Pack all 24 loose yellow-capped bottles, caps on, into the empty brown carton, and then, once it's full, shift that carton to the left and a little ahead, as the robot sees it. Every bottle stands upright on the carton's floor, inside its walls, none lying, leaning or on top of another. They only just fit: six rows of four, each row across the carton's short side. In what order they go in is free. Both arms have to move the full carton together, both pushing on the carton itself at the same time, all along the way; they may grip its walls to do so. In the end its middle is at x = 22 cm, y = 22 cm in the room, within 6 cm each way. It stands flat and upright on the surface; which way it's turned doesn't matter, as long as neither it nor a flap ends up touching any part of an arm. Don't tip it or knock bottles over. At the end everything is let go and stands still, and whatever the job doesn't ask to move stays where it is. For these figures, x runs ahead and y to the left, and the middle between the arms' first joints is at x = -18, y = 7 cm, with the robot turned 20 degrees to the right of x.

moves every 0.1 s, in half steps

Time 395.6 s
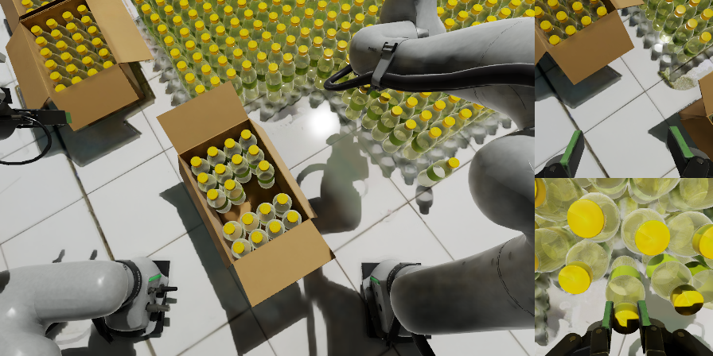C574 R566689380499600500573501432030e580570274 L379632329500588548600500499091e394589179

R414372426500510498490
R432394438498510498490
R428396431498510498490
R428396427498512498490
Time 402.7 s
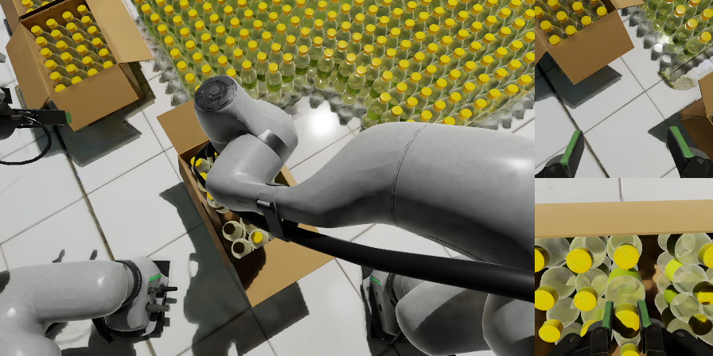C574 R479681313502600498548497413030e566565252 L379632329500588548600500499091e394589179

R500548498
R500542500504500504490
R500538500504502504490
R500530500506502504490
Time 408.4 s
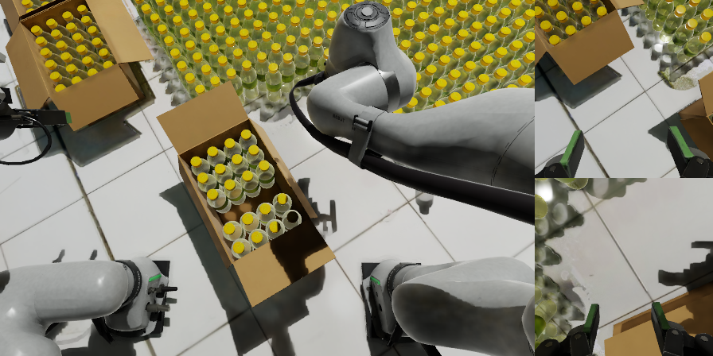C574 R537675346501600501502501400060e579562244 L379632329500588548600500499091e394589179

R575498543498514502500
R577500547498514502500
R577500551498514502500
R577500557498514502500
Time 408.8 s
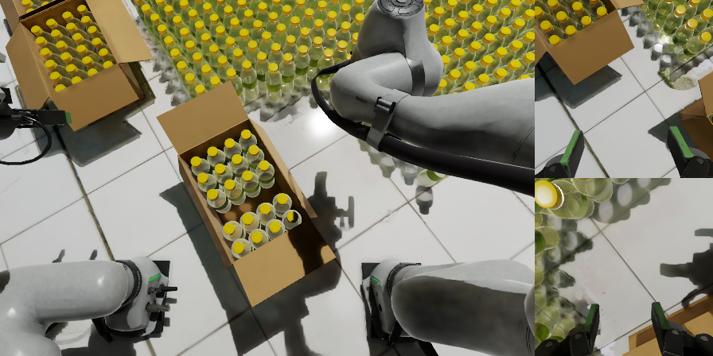C574 R550675352500600501492501400060e581562246 L379632329500588548600500499091e394589179

R574504561498514500500
R574508563496514500500
R574512563496514500500
R574514565496516502500
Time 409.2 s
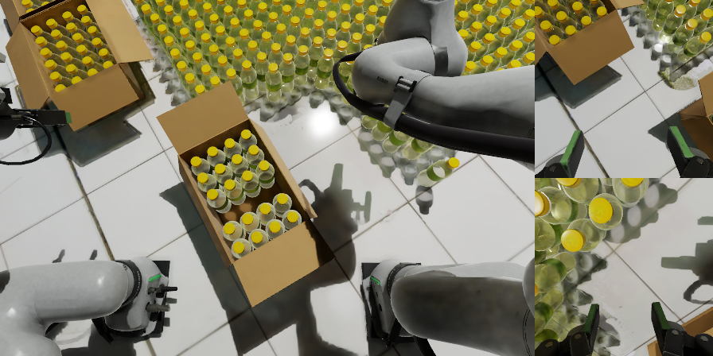C574 R563675358500600502482502402060e582562249 L379632329500588548600500499091e394589179

R572518563496514502500
R566520560496512500500
R549518551496508500500
R539520547496508500500
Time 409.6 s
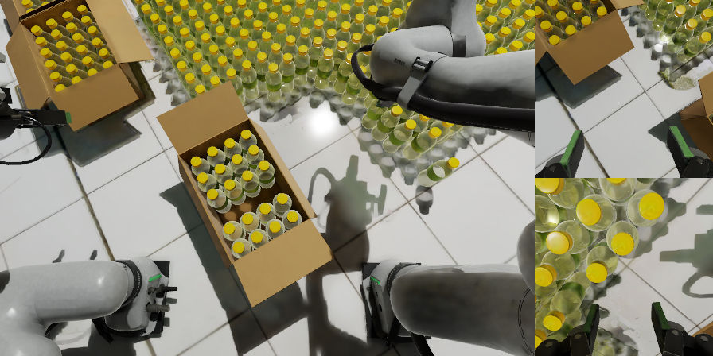C574 R573676364500600501474501403060e583563254 L379632329500588548600500499091e394589179

R531520542498506500500
R528518538498506500500
R524518536
R516514531498504500500
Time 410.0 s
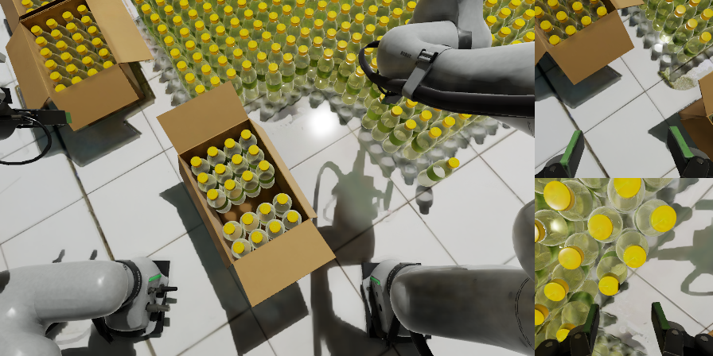C574 R578678367500600501470501404060e584564258 L379632329500588548600500499091e394589179

R512516529
R510518527498504500500
R510520527
R510520527498504502500
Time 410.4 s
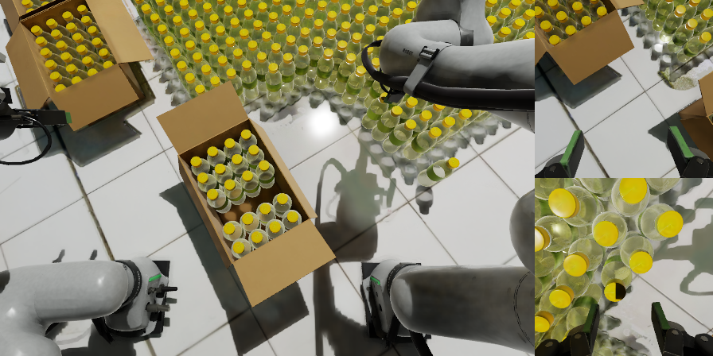C574 R580679369500600500469500405060e584564259 L379632329500588548600500499091e394589179

R508518527498504502500
R505514522
R499512520
R495510520
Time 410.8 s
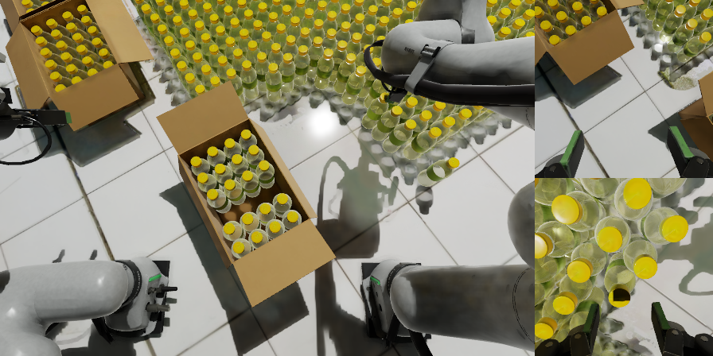C574 R582680369500600500468500405060e584565261 L379632329500588548600500499091e394589179

R495508518
R495508518
R495508518
R495508516
R493508512
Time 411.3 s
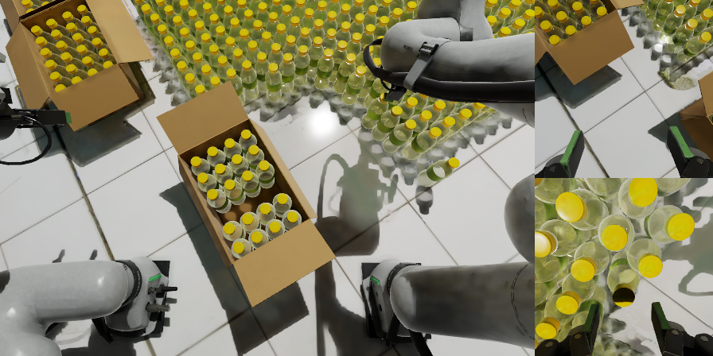C574 R582681371500600500468500405060e584565262 L379632329500588548600500499091e394589179

R494504506
R496500502
R496498498
R498496496
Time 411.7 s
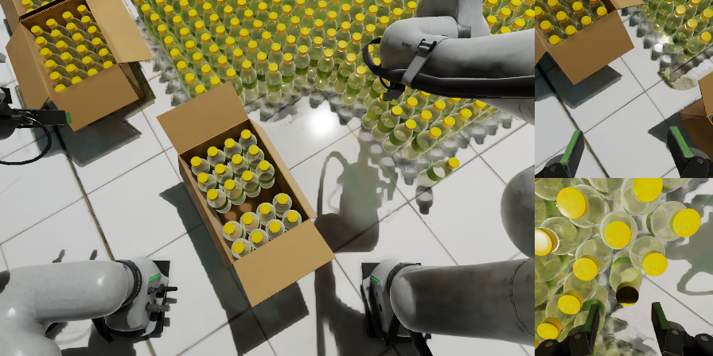C574 R581681372500600500467500406060e584566264 L379632329500588548600500499091e394589179

R498496494
R498498494
R498498494
R498498494
R498498494
R498498494
R498498494
R498498494
R498498494
R500498494
R500498494
R500498494
R500500496
hold
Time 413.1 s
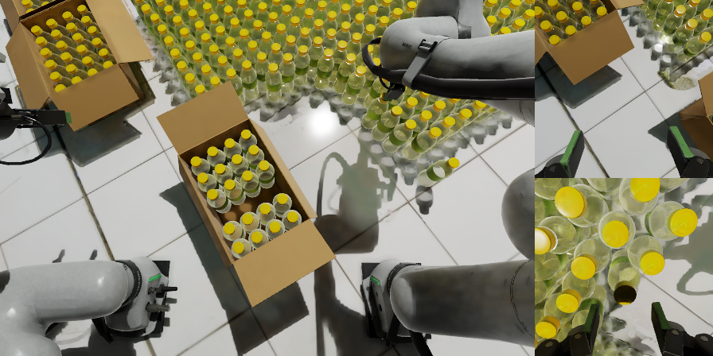C574 R581681372500600500467499405060e584566263 L379632329500588548600500499091e394589179

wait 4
R502514504
R502530504
R502540506
R501546510
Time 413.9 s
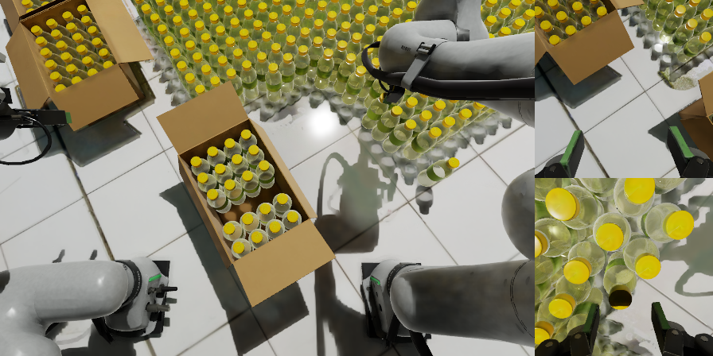C574 R581683370499600498467498405060e584566264 L379632329500588548600500499091e394589179

R501546516
R501544518
R501542518
R501540518
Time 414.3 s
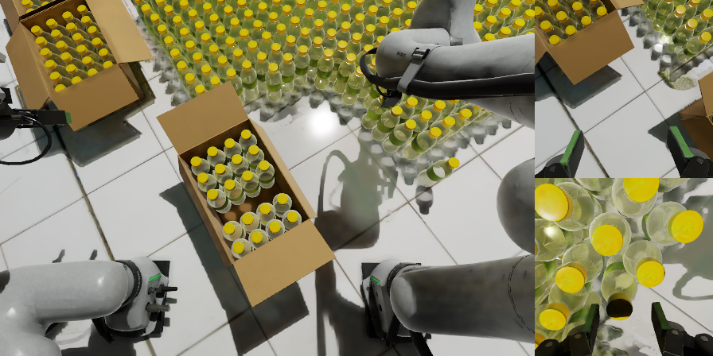C574 R581688370499600498467498406060e584567266 L379632329500588548600500499091e394589179

R501534516
R501532516
R501524516
R501520516
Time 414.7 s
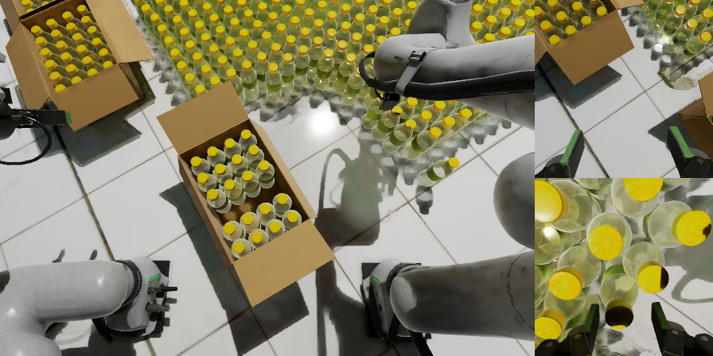C574 R581691370499600498467498406060e584567267 L379632329500588548600500499091e394589179

R501516516504500498460
R501514516504500498460
R501514516504500498460
R501512516504500498460
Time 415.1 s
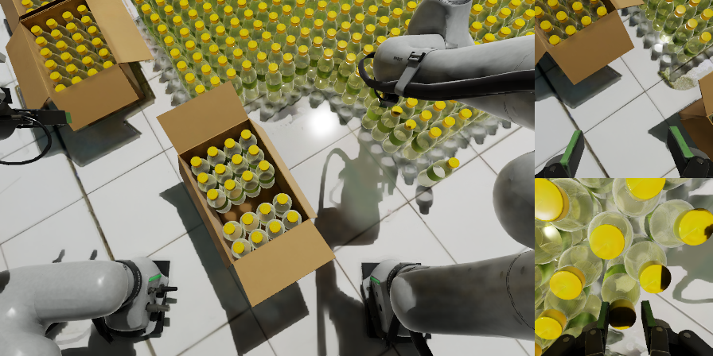C574 R581691370500600499467499405034e584567268 L379632329500588548600500499091e394589179

R501512512504500498461
R501510508502500498470
R502510506502500500470
R502510506500500500470
R502510506
R502510506
R500510506
R500510506
R496492506
R492476507
R472450498500496500490
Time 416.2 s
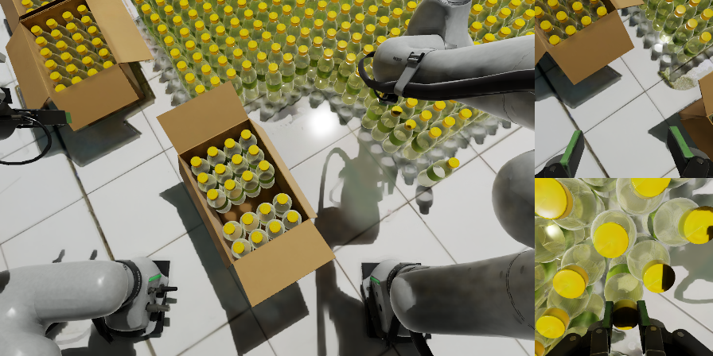C574 R581691371500600500468499405030e583567267 L379632329500588548600500499091e394589179

R455424487500492500490
R428398463500488500490
R408376440500484500490
R397366421500484498490
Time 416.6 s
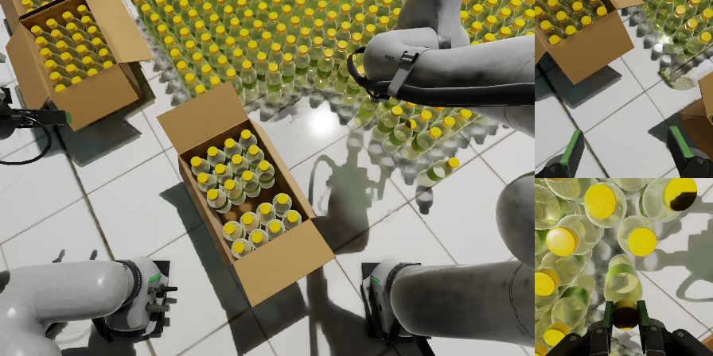C574 R570683369499600500475499403030e582565262 L379632329500588548600500499091e394589179

R426394431500490498490
R431398423500492498490
R431400419500492498490
R417390413500490498490
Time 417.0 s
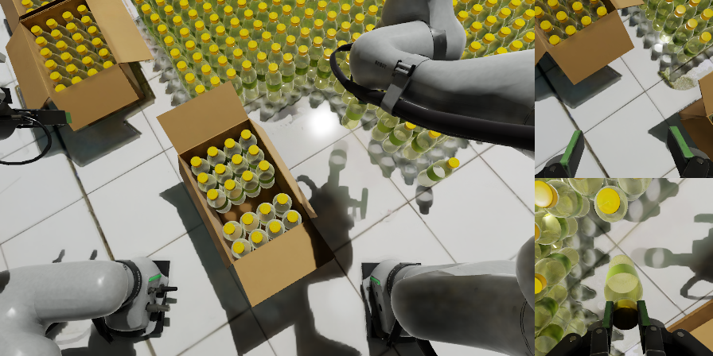C574 R557670360499600500483499401030e582563251 L379632329500588548600500499091e394589179

R406382404500488498490
R431404423500494498490
R435404420500494498490
R433404418500494500490
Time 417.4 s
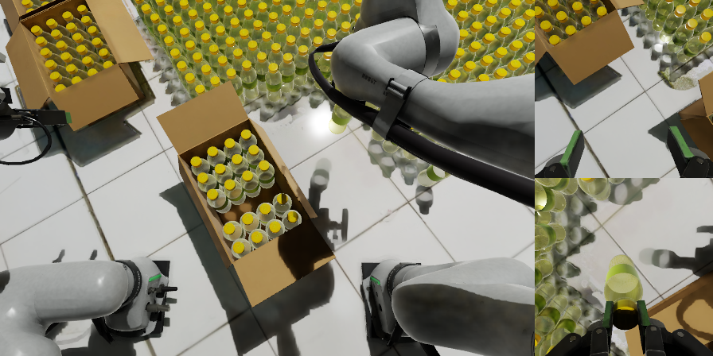C574 R544658350500600500490500400030e582561240 L379632329500588548600500499091e394589179

R420394409500492500490
R408384404500490500490
R402376404502488498490
R400374407502488498490
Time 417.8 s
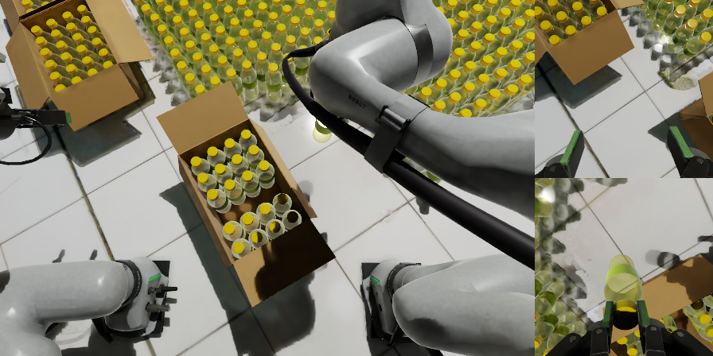C574 R530646338499600500499500400030e583562232 L379632329500588548600500499091e394589179

R399374411500490498490
R413390422500490498490
R424406433500490498490
R430426439498490498490
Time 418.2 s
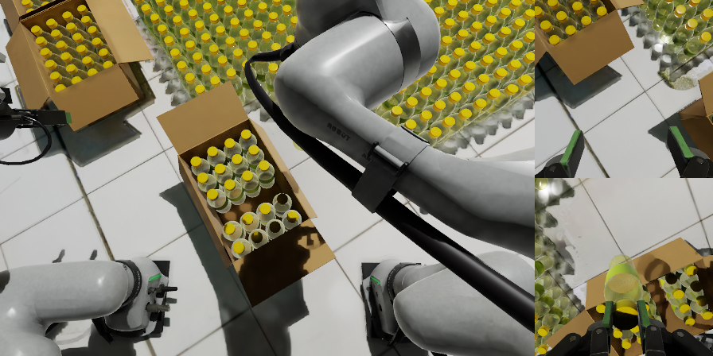C574 R516633327500600501508501400030e584562227 L379632329500588548600500499091e394589179

R432440442498490498490
R430452439498490500490
R426462437498488498490
R424470437498488498490
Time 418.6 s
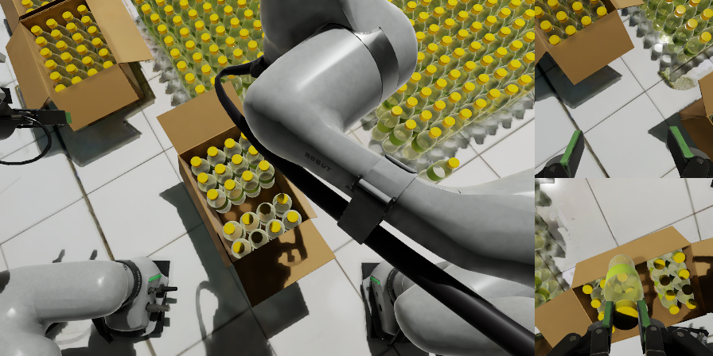C574 R505630319499600501517501401030e583562227 L379632329500588548600500499091e394589179

R422476437498488498490
R420482439498490498490
R420486441498490498490
R419492445498490498490
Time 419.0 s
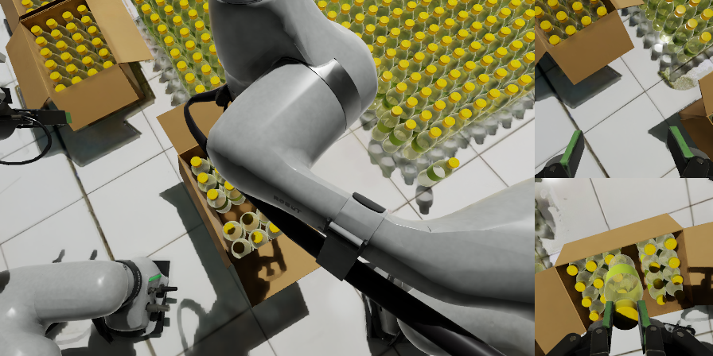C574 R494631309500600501525501403030e582562228 L379632329500588548600500499091e394589179

R419496447498488500490
R417500449498488500490
R415502451500488502490
R415504451500490502490
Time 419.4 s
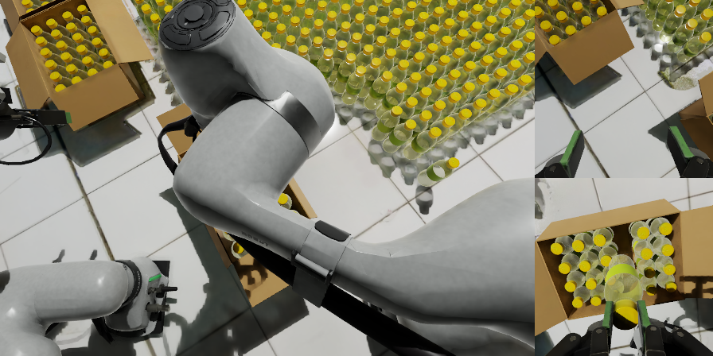C574 R483634301501600500534499406030e579562230 L379632329500588548600500499091e394589179

R413504450500490502490
R417504453500490502490
R424500459502490502490
R436496470502494500490
